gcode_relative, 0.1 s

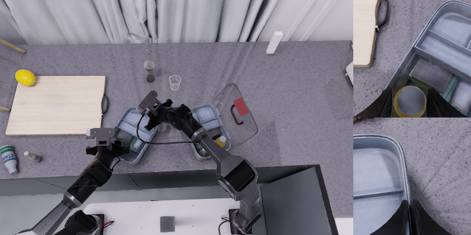R 396 55 92, 36 49 -79, 79 -61 -1, 3. L 279 191 116, 65 0 -76, -1 -100 0, 34. Camera -1 0 1013, 38 -5 -92, -4 -100 4

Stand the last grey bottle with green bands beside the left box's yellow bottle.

T1 G91 G1 X0.0 Y0.0 Z0.0 A0.0 B0.0 C0.0 S0.0
T2 G91 G1 X-3.9 Y0.4 Z7.0 A-0.9 B0.5 C-3.3 S32.7
